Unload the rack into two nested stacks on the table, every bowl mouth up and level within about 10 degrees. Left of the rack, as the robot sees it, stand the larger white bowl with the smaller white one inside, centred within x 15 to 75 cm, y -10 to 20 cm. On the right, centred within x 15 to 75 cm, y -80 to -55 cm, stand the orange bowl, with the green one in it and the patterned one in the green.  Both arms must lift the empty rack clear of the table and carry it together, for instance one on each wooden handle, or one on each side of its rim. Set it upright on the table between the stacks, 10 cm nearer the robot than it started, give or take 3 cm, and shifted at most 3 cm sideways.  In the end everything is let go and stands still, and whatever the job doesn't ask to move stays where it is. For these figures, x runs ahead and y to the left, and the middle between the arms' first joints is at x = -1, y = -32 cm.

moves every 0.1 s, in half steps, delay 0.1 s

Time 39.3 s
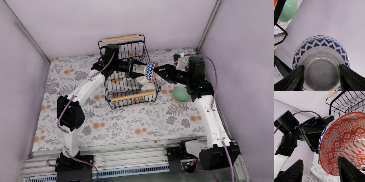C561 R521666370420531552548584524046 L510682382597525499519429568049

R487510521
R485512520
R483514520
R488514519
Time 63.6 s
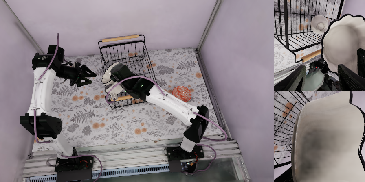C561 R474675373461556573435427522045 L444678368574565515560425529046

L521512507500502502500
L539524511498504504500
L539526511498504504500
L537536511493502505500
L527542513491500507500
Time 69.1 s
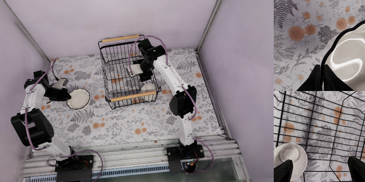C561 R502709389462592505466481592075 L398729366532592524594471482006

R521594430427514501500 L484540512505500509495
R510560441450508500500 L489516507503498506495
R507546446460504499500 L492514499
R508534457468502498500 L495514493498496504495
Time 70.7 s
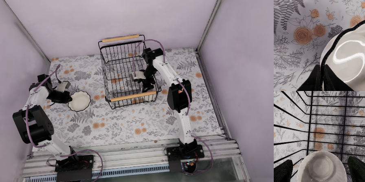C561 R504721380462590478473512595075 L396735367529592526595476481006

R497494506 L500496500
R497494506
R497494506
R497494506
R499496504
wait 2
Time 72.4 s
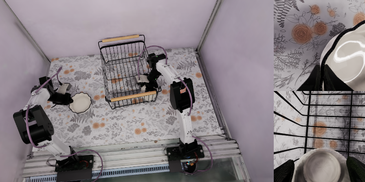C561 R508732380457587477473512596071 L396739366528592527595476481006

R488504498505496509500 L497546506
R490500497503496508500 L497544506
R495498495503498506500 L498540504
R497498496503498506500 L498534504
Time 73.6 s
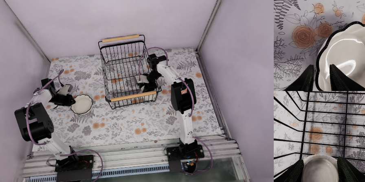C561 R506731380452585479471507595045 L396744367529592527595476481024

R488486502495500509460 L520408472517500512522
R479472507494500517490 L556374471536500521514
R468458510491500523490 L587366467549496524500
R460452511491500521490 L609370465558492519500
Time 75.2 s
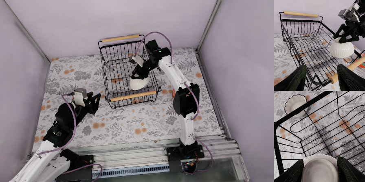C561 R490698387425566501531534589045 L448683351542520588588468465045

R394392442401550552490 L486472514511486491500
R402404447392542543490 L487478510509488493500
R412410451389538536490 L489482509509488495500
R420420460386534526490 L489484507506490497500
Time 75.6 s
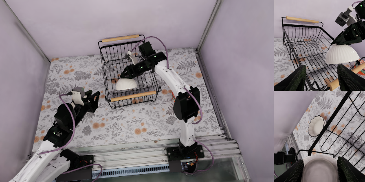C561 R476691378415552492543578546045 L446680352539515591588466468045

R423430468385530520490 L491490505504492499500
R430444483385526514490 L496496503
R436466494384522508490
R449484502399516503490
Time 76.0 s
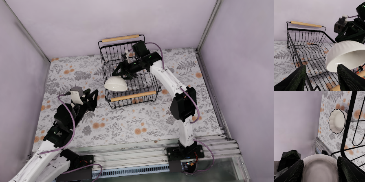C561 R467686377411543483544590496045 L445679352536513592589466470045

R462490501411510501490
R475484493439504502490 L502502498
R483472488461500507490
R488468482479496509490
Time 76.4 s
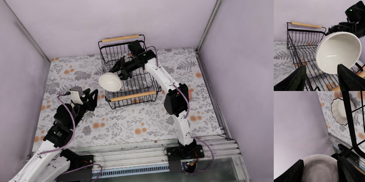C561 R465689378412541478546583470045 L445679352536513592589466470045

R488464484486494512490
R488466486492492513490
R488466486494492513490
R487470488497492512490
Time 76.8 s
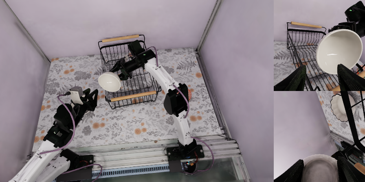C561 R464687378411539476545583467045 L445679352536513592589466470045

R491484491495494507490
R495496495497496506490
R498504500
R500508502
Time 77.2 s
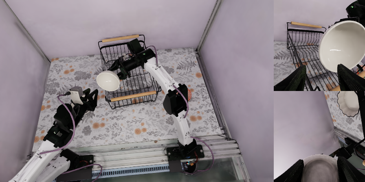C561 R463683376410534473542584466045 L445679352536513592589466470045

R501510504
R501510504
R501508504
R501504504
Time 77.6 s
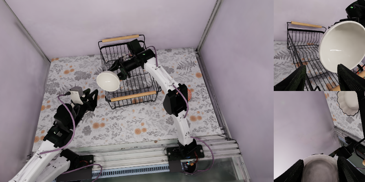C561 R463685376410534472543584466045 L445679352536514592589466470045

R501500504
R501498504
hold
hold
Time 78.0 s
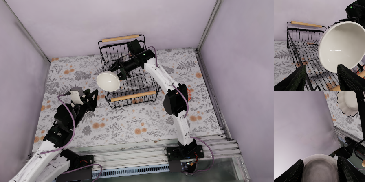C561 R463685376410534473542584466045 L445680352536514592589466470045

L513508522498500502500
L525514541494500501500
L525514543
L526500546498500500500
L521474539507498495500
L520454537513498492500
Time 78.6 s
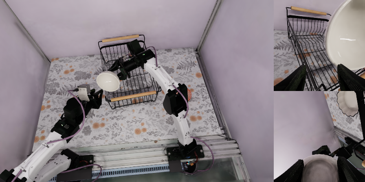C561 R463685376410534473542584466045 L449690359535527590591468474045

L516454530513498492500
L513462528511498491500
L509462525511498491500
L509460527513498492500
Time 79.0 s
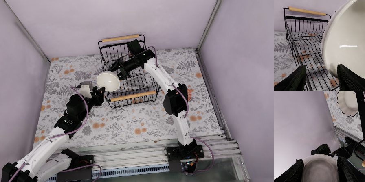C561 R463685376410534473542584466045 L451690363535526590591468473045

L509462527513498492500
L509460523513498492500
L509460523513498492500
L509460523513498492500
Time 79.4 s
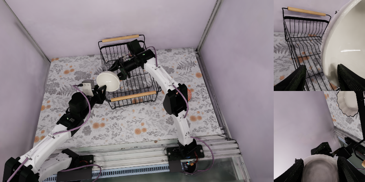C561 R463685376410534473542584466045 L453690366535526590591468473045

L506460519511498493500
L504460515511498493500
L503458510511498493500
L501460508511498493500
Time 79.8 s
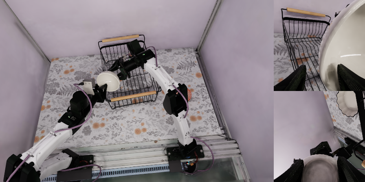C561 R463685376410535473543584466045 L453690367536526590591468473045

L501464508511498493500
L501464508511498493500
L501468508509500493500
L499476506507500495500
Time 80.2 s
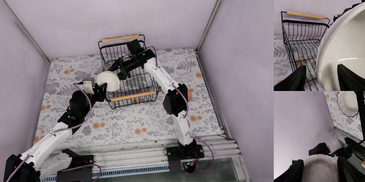C561 R463685376410535473542584466045 L453687367536522591590467472045

L499488504
hold
L498504502
L498504500
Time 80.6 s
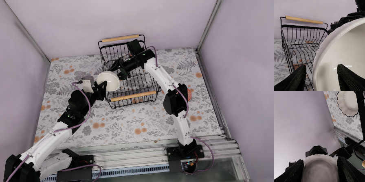C561 R463685376410535473543584466045 L454685368536520591590466472045

L498504500
L498504500
L498504500
L498504500
L498504500
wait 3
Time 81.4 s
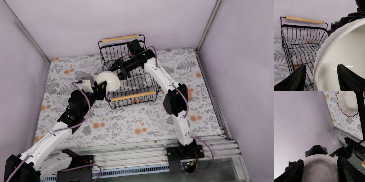C561 R463685376410535473543584466045 L454685368536520591590466472045

hold
L500504500500500502460
L500504500500500502460
L500504500500500502470
L506502499500502502494
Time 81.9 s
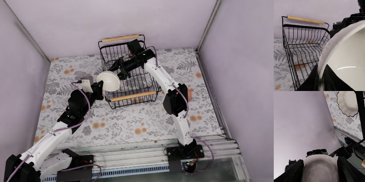C561 R463685376410535473542584466045 L453685368535520591590465473007

L506502499501502504494
L506502499501502504494
L504502499
hold
R500500500498500498527
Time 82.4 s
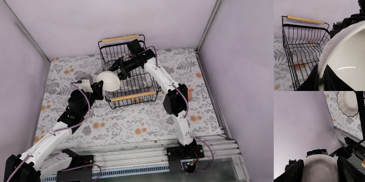C561 R463684376410535473542584466045 L453685368535520591590464473007

R500500500500500498527
R517508522502502496525 L482504500487496508494
R533522540505504493500 L455504502472488511495
R559534556520508484500 L417518500446478515495
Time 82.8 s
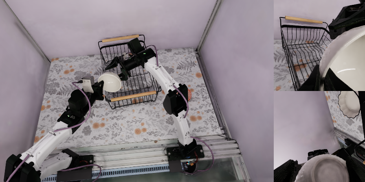C561 R463682377410536474543585469070 L453685368536523590591468472006

R584544569537514475500 L384532493427470519495
R608560572554518458500 L369554481414466513495
R616564569563520448500 L369568465408466507495
R627554564575516437500 L371592449404466498495
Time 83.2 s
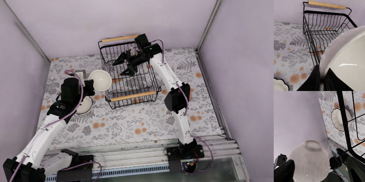C561 R476687389413549490550585483070 L435688370518555582597474497006

R639542562581516430500 L373608440403464490495
R649538567583512420500 L381612435407462482495
R654548572580512413500 L393608434414464477495
R647560581574510411500 L409602440425466470495
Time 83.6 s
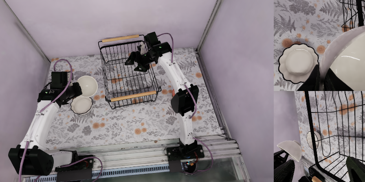C561 R494690397432571518573568507070 L414707364506587549594478527006

R645576581566510408500 L418596447434466467495
R635582582560508409500 L439574458449470469495
R627578581555508412500 L458554466461474473495
R608564572548506423500 L485518478478484481495
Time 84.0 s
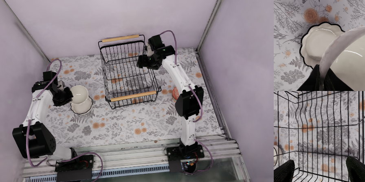C561 R513705405467586540594527520070 L400724358511597520586480548006

R592550566541506433500 L500494486490490487495
R568524551532506454500 L505482489497492490495
R548504536524506469500 L505480491497492492495
R533496522516504482500 L505484489497490492495
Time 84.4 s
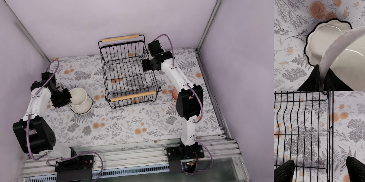C561 R519710411484585550597506522070 L400725358513597518585479548006

R527496513512504487500 L503484488497490492495
R523498509507504489500 L503486490497490494495
R524500505507506491500 L501488492499492496495
R522498505505506491500 L503490494500494498495
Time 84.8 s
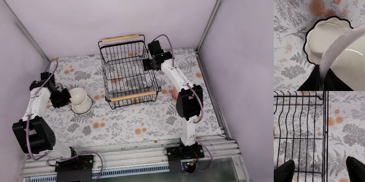C561 R521710412486584552598503522070 L400724357515597517584478550006

R516498502505504495500 L502494496
R508496503 L500494498
L500496500
hold
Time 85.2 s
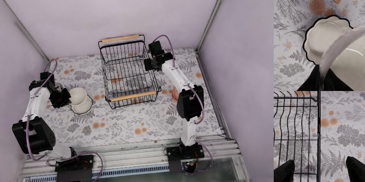C561 R523709413489583555598499520070 L400723357516597518583477552006

R498504498
R498504498
R498504498
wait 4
L500524498
L501546496
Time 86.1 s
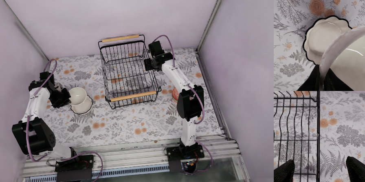C561 R523709413489583555598499520070 L400724356516597518582477552006

L501562496
L498566500
L497558508
L497556512
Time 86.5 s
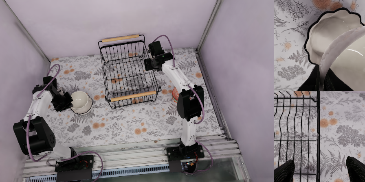C561 R523709413489583555598499520070 L401733354516597516582478552006

L495550511
L497546512
L497540512
L497538508
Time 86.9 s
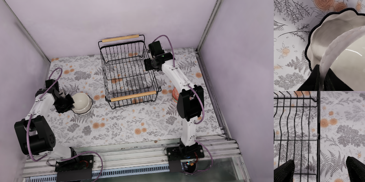C561 R523709413489583555598500520070 L401737355515597519582477552006

L497530506
L498524504
L498520502
L498520500
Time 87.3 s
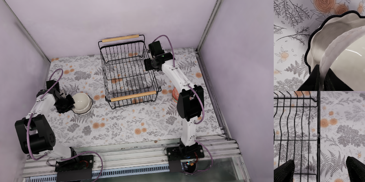C561 R523709413489583555598500520070 L400738356515597520583477551006

L500520498494500497519
L500518498494500499519
L497492494496500499517
L495466489
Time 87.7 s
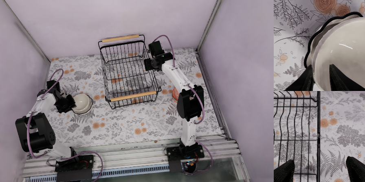C561 R523709413489583555598500520070 L400740356516597519582477552023

L508448497497504506516
L521432511501508510516
L554418539508514519511
L580414556511518528500
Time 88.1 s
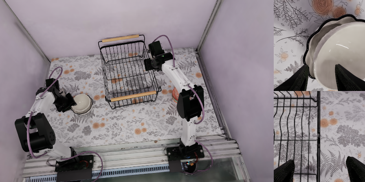C561 R523709413489583555598500520070 L402734359515597520584477549039

L596404573514518534500
L591398578514514536500
L584396585515510538500
L582398585515508538500
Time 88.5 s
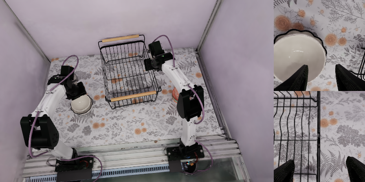C561 R523709413489583555598500520070 L421718374507595531593482533040

L582410583517508538500
L583418579522508537500
L576450572526506536500
L572478570528506534500
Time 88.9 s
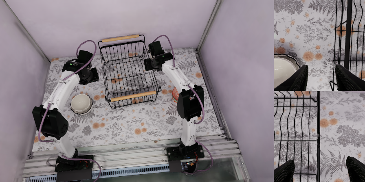C561 R523709413489583555598500520070 L438705390499590543597490522040

L555506555525504529500
L545514556528502522500
L521502543524498515500
L506490529521496511500
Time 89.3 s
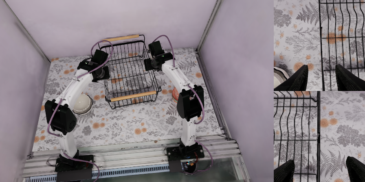C561 R523709413489583555598500520070 L448709395494587550599497516040

L494488517515494510500
L493490509511496509500
L493492505507496509500
L494492503507496509500
